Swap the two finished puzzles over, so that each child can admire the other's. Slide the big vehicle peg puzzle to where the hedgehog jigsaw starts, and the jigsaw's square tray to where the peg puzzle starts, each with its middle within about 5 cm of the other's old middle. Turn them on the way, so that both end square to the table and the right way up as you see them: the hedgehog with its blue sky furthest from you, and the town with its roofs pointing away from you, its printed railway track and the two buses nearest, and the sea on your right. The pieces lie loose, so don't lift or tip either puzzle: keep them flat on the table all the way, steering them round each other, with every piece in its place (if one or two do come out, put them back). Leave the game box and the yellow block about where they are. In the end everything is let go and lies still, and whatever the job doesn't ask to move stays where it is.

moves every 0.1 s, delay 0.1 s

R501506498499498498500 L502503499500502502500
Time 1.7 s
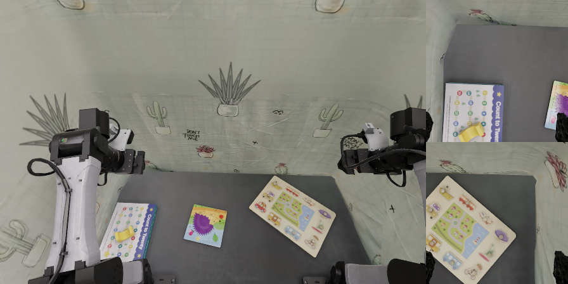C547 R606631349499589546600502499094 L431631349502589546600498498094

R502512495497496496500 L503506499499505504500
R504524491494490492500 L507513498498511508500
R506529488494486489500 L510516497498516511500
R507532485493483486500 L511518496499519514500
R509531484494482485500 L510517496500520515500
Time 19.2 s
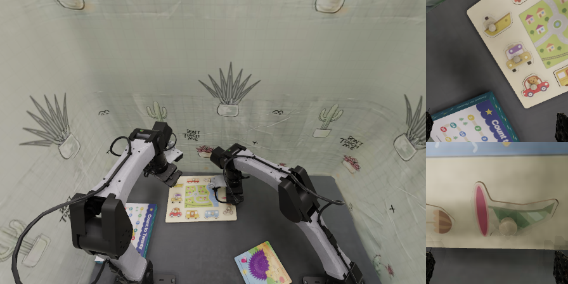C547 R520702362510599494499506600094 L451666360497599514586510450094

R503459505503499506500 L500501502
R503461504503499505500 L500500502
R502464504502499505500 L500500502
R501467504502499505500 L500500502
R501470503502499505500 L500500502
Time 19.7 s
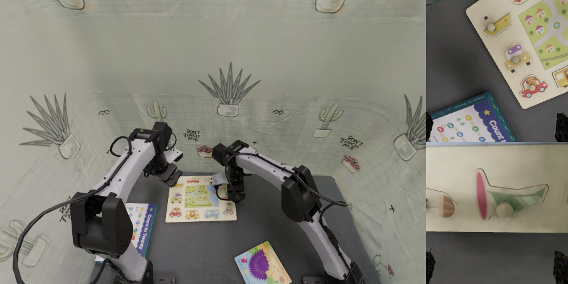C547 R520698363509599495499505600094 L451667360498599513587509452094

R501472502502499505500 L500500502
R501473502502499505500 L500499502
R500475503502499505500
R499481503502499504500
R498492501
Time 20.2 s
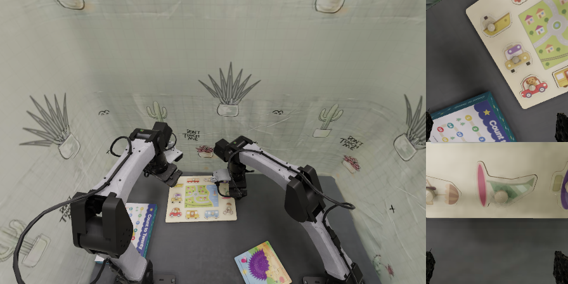C547 R521691364506600497498503600094 L451667360498599513587509452094

hold
R500505498
R500505499
R500505499
R500505499
R500504499
R500505499
R500504499
R500504499
R500503500
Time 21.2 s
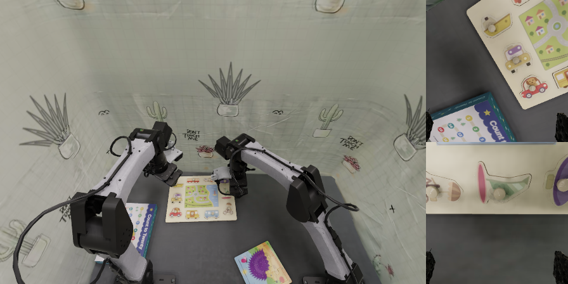C547 R521689364504600497498503600094 L451667360498599514587509452094

R500503501
R499502501
R499502501
R502503491500504499500
R506503482499507499500
R509501471499512499500
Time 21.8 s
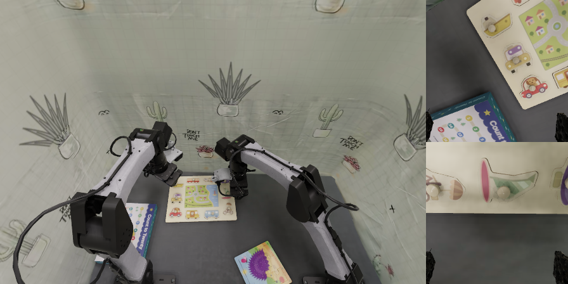C547 R523692362507600494499506600094 L451667360498599514587509452094

R506490468502515502500
R503485466504518503500
R497486478505515505500
R498491478504515504500
R501495475503517502500
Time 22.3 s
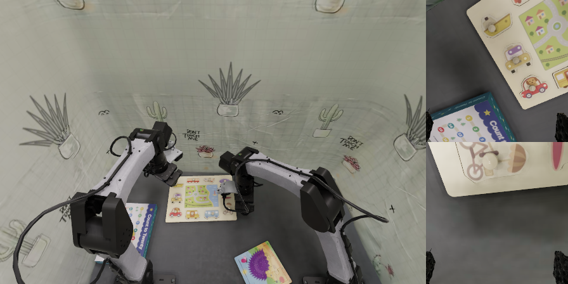C547 R528693347511599489512510599094 L451667360498599514587509452094

R506496466501519501500
R501493474502515502500
R501493474503516503500
R502495472503517502500
R506496464501519500500
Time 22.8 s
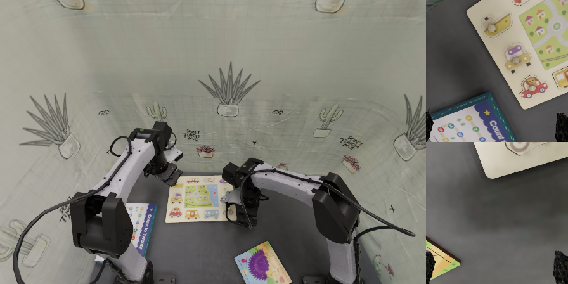C547 R533694333512598486530510595094 L451667360498599514587509452094

R501495474502516501500
R501495474502516502500
R504497470502518501500
R507497462501519500500
R503496472501516501500
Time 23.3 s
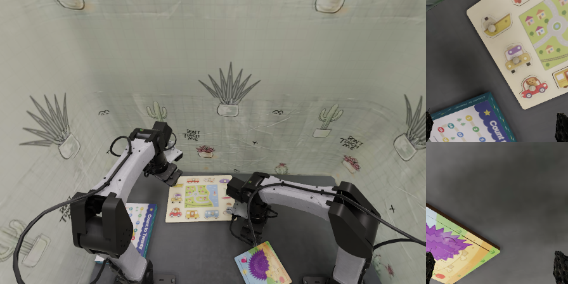C547 R537694319513597482547510588094 L451667360498599514587509452094

R502496473501516500500
R504498470501518500500
R508500462501519498500
R504498470501516500500
R503498471501517500500
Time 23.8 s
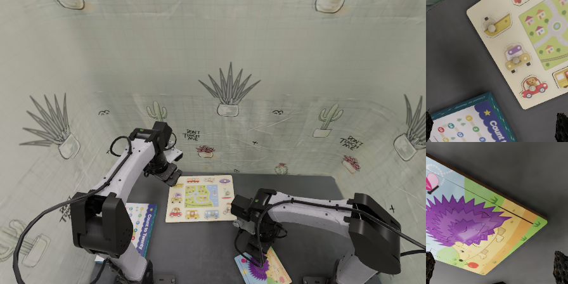C547 R541695306515597479560509580094 L451667360498599514587509452094

R504499469501519499500
R508500462500520497500
R504498470500516499500
R504499470500518498500
R505500468501519498500
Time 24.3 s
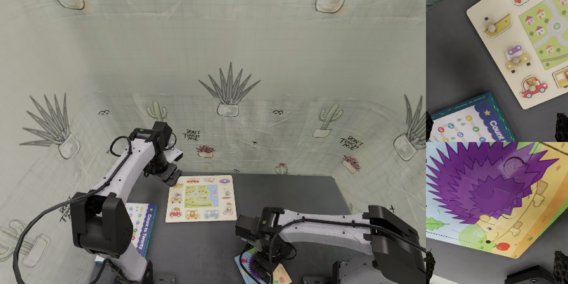C547 R546695291515596475573506568094 L451667360498599514587509452094

R509501461500520497500
R505499469500517498500
R504500470500519497500
R503502469500519497500
R505503470500517497500
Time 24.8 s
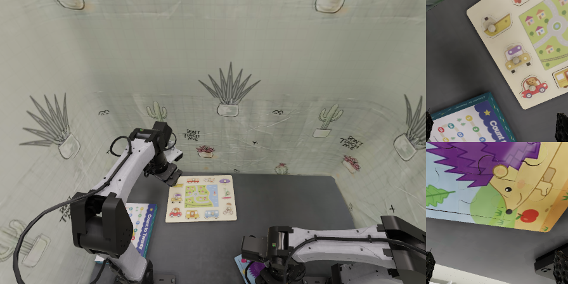C547 R550696278516595473584501555094 L451667360498599514587509452094

R500508479500515498500
R494513489501512499500
R493512495501509500500
R492513497500506500500
R493514499500504499500
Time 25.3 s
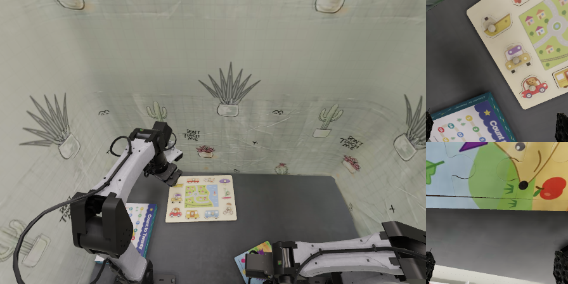C547 R551699271515594471590499544094 L451667360498599514587509452094

R495512499500503498500
R497509499
R498505499
R499504499
R500504499
